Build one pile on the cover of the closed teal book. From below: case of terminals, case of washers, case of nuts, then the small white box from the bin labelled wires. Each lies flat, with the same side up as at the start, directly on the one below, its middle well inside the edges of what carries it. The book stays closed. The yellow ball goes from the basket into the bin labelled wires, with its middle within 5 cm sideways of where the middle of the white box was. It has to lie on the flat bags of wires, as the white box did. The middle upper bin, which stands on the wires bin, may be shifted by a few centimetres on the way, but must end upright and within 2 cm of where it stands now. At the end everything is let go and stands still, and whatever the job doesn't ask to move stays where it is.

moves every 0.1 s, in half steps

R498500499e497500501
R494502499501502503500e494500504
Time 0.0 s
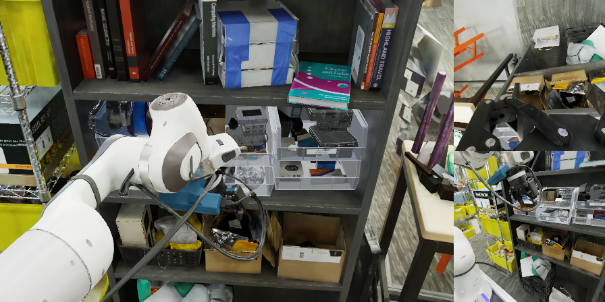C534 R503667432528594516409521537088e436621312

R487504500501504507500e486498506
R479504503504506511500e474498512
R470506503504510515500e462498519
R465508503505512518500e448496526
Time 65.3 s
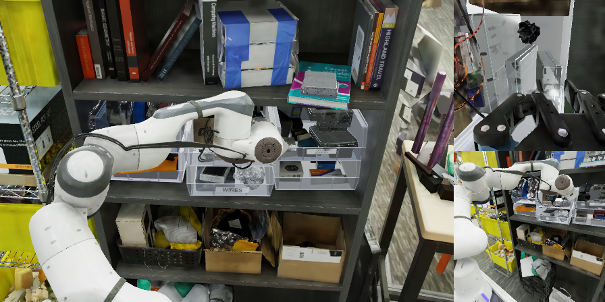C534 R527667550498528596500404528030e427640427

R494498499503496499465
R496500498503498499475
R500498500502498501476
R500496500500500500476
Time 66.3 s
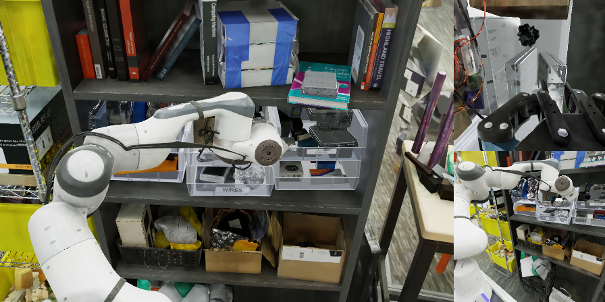C534 R526666550497525597499403525024e427638426

R499474466522500500490
R496470440526500501490
R491472413524500501490
R489474399519500502490
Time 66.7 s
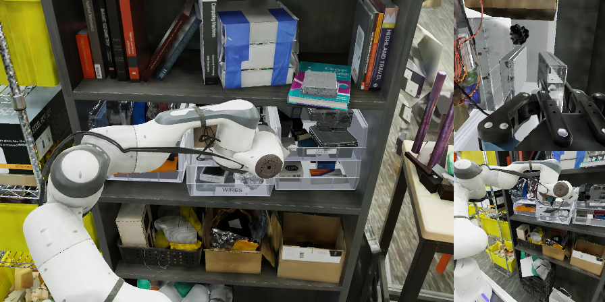C534 R526662543497515599499401515024e424636423

R486478396514500503490
R485484393513500502490
R485488393510500503490
R485490393508500502490
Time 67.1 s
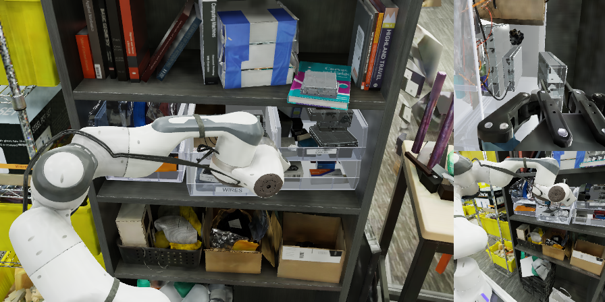C534 R525660528497509600500400509024e420630416

R486494418
R486494418
R486494415
R485492404
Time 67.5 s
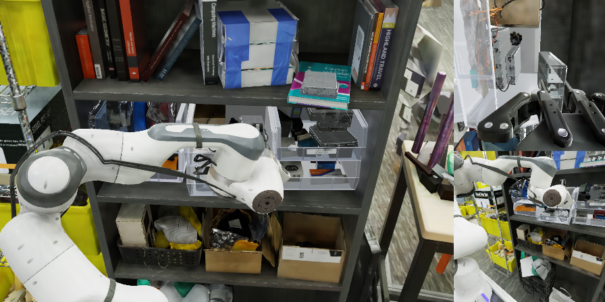C534 R524658516498506600501400506024e417627410

R487492422
R486492420
R483492416
R482490405
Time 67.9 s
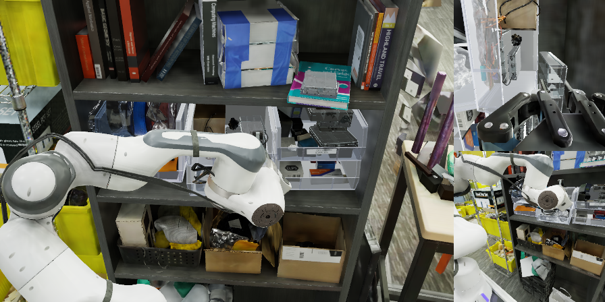C534 R523657505498506600501400506024e414625405

R485490421
R484490419
R481490415495498496490
R482486405495500496490
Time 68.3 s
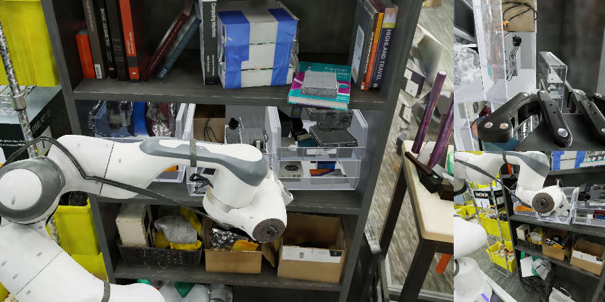C534 R523656493497505600502400505024e411624402

R482488422495500496490
R495464413495502496490
R504442404495504496490
R528406414497508496490
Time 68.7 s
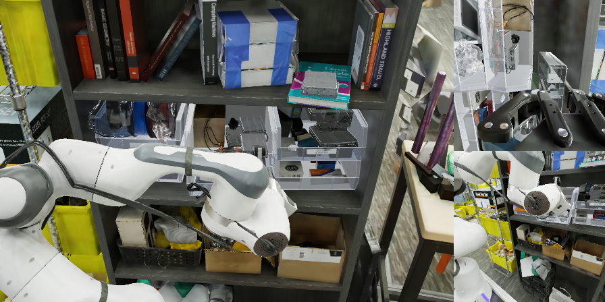C534 R523653482498505600500400505024e409625400

R547380430498512499490
R558368453498514499490
R568360469497514501490
R573358478497514501490
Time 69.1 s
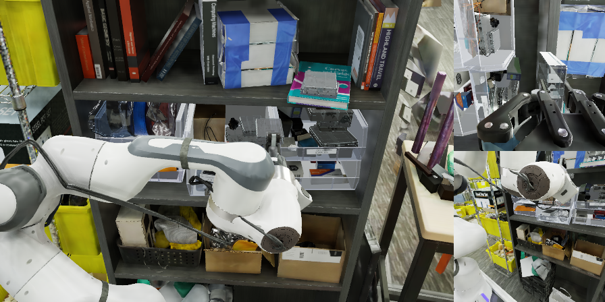C534 R533634471505501600499400501024e411624400

R578356480495516502490
R584356483496516503490
R589356485496518503490
R594366508498516504490
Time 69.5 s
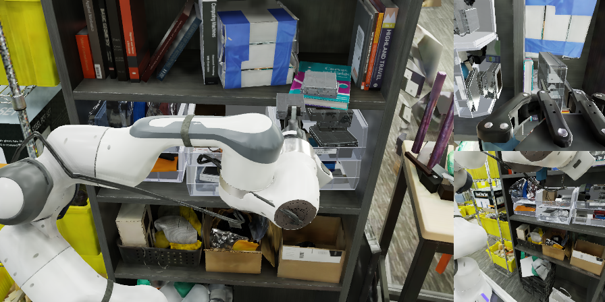C534 R544614468513499599498400499024e416622403

R598376527498516504490
R588414556496510505490
R572448575496508505490
R557472579496504505490
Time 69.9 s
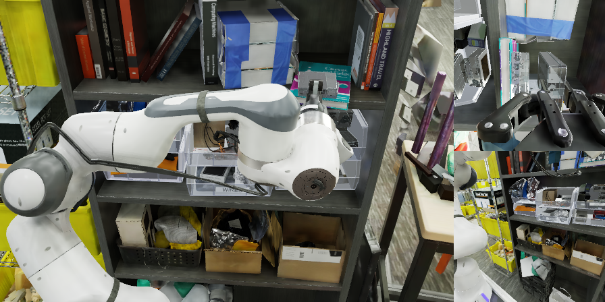C534 R555604474517499598499400500024e425618404

R538478559
R531480551
R526478542
R526482542
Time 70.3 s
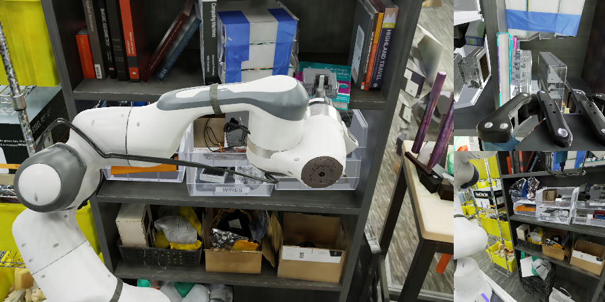C534 R559605481517500599500400500024e429617404

R523482540
R521482535
R518482531
R517482528
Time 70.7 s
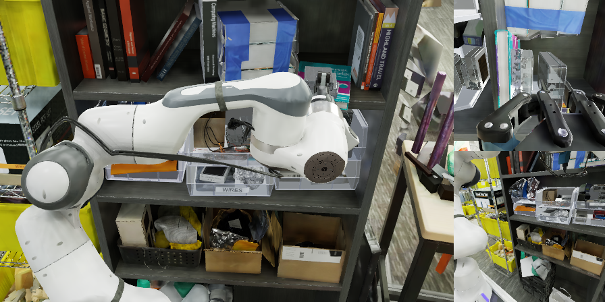C534 R560605485517500599500400500024e432616405

R517482528
R518484527
R517484524
R514482518
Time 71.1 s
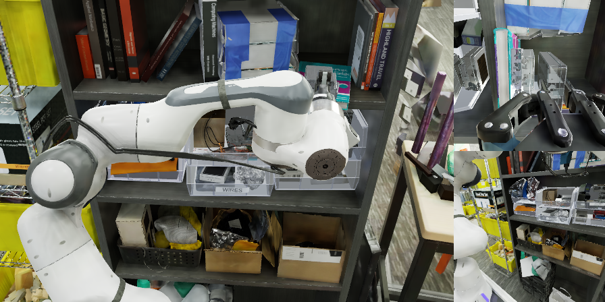C534 R561606488517500599501400500024e433616405

R512480512
R511480510
R511480510
R511482510
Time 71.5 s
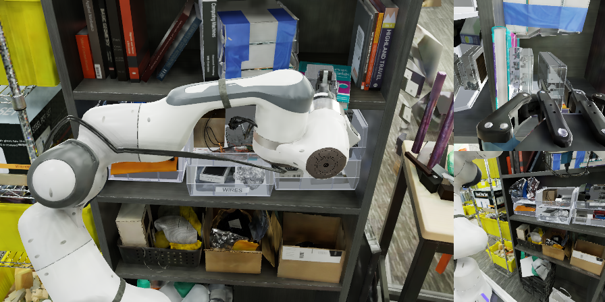C534 R562605488517500599500400500024e433616405

R508486511
R505490507
R503496504
hold
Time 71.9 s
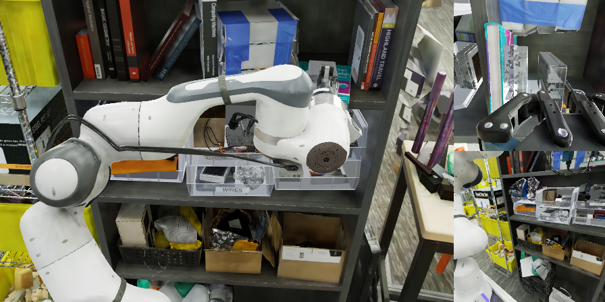C534 R563603489518500598500400500024e434616406

hold
R498504499
R498504499
R498504499
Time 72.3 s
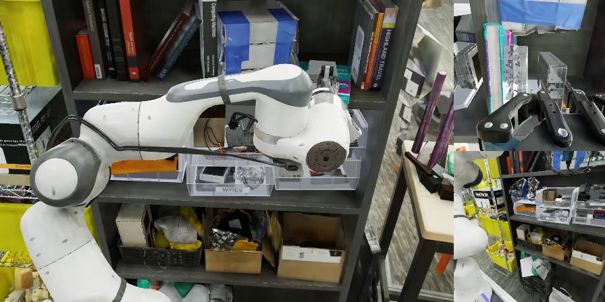C534 R563603489518500598500400500024e434617406

hold
hold
hold
hold
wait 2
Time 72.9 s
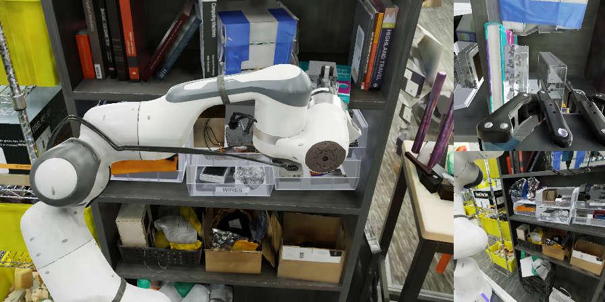C534 R563603489519501598500400500024e434617407

hold
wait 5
R499506506503500499490
R499512511505502498490
R500516513506502496490
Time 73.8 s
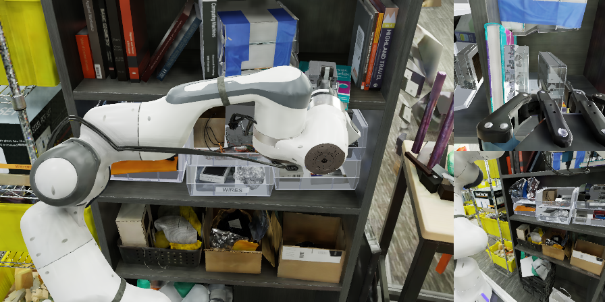C534 R563604490519499598501400499024e433617407

R502520514504502495490
R500520513503502495490
R501518512503502495490
R500518509503502495490
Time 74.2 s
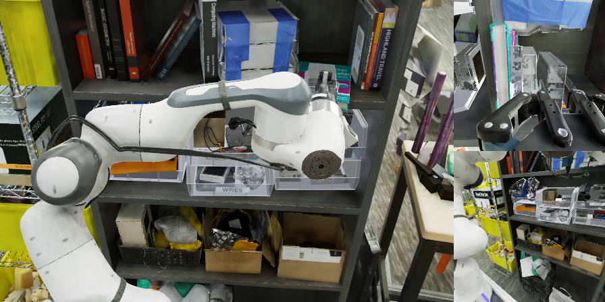C534 R563607491520497598500400497024e433618408

R502518505
R500512504
R499508502
R498506504
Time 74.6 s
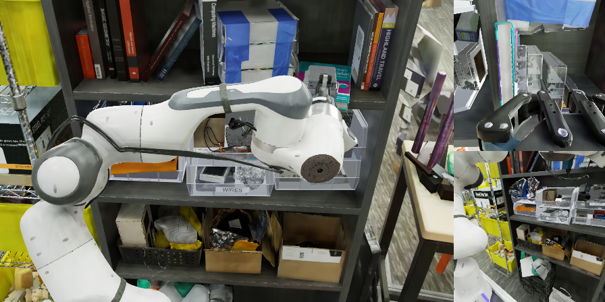C534 R564608491520497598500400496024e433618408

R498504504
R497502505500500496516
R497502505500500496516
R498500504501500498516
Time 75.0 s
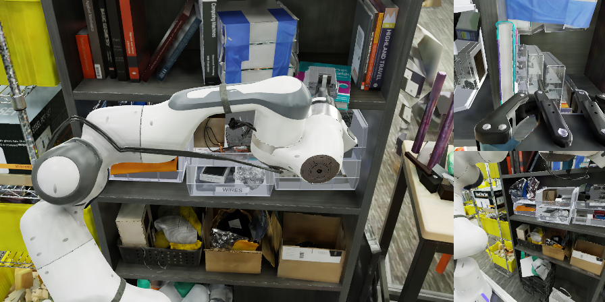C534 R564608492520496598499400496034e433618408

R498502504501500498510
hold
hold
hold
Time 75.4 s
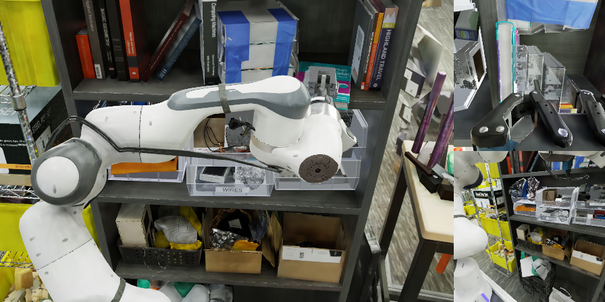C534 R563608492521496598498400496040e433618408

hold
hold
hold
hold
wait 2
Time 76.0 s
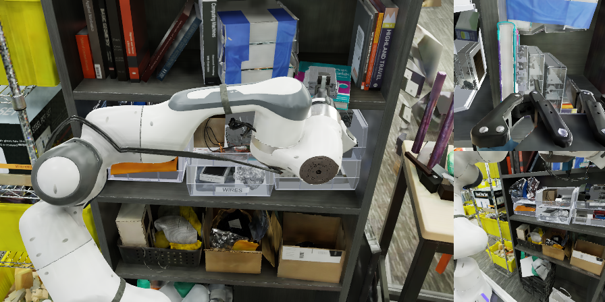C534 R563609492520496598498400496040e433618407

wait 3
R495500487
R493500474
R488500461
R483500452
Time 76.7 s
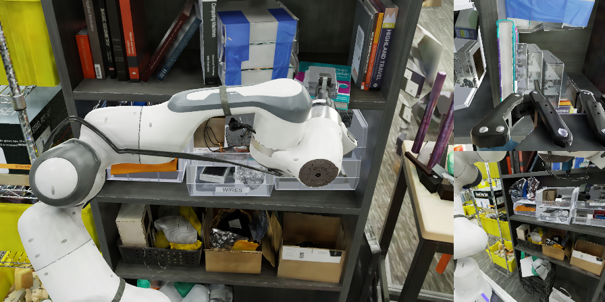C534 R564608489521495598498400495040e432617407

R481502462
R481504475
R482504487488496503460
R484504492478494505460
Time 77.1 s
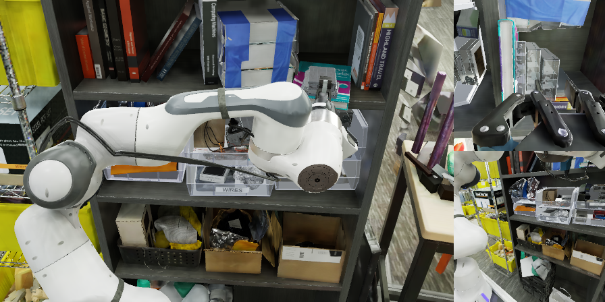C534 R563609486522496598498400496032e431617405

R488500503479494506462
R491494514486496506473
R495494520491496505483
R501498521493498505493
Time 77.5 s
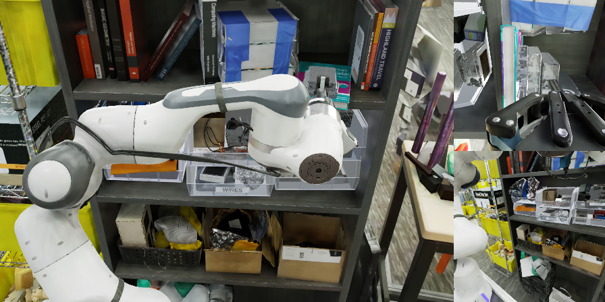C534 R562608487520500598498400501000e431617405

R504500520493500505500
R508500520493500505500
R510498520493500505500
R512498521494502504500
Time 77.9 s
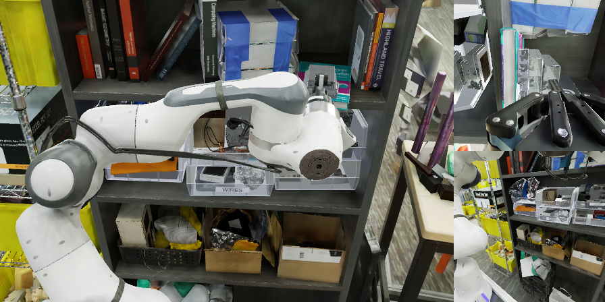C534 R561608490519501598499400502000e432617406

R513498515496502505500
R511498510496502505500
R511496505496502505500
R510494503497502505500
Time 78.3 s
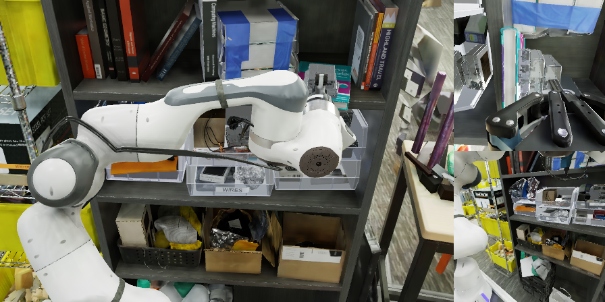C534 R562609491519502598498400502000e432617406

R510494503497502505500
R510496503497502505500
R507496503
R505500503
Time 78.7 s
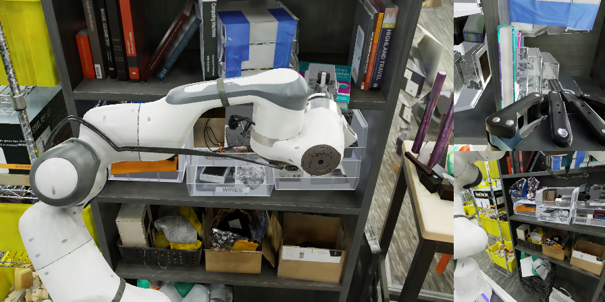C534 R563608492520502598500400502000e433617407

hold
hold
R497504501
R496504500
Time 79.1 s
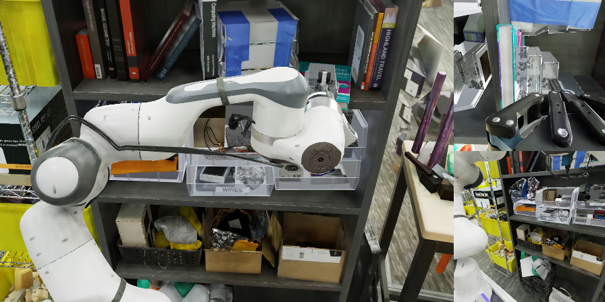C534 R563608492520503598501400503000e433618408

R498502499
hold
hold
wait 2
R493498468
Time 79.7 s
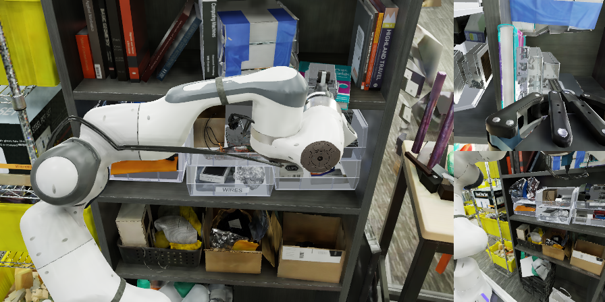C534 R563608492520504598501400504000e433618408

R488496438
R486496442
R459504438
R435514442
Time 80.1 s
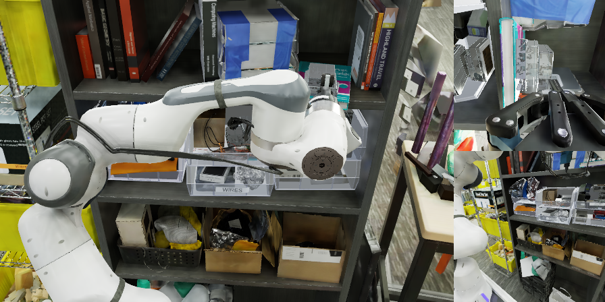C534 R563607483522504598501400504000e431618407

R433516454
R424534470502498510540
R418552485502498519540
R412566493501500525540
